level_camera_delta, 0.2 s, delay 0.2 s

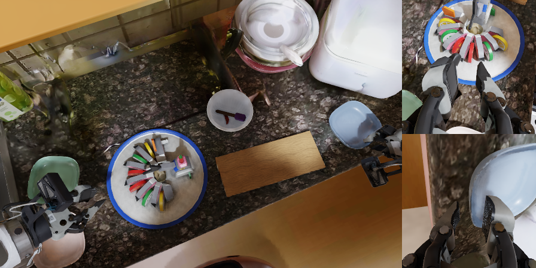R 465 782 248, -23 91 35, -51 -42 75, 30. L -230 683 87, 68 50 54, 62 0 -78, 18. Camera 812, 0 94 33, 100 0 0

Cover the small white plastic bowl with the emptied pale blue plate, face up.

R500500500500500500470 L500500500500500500501
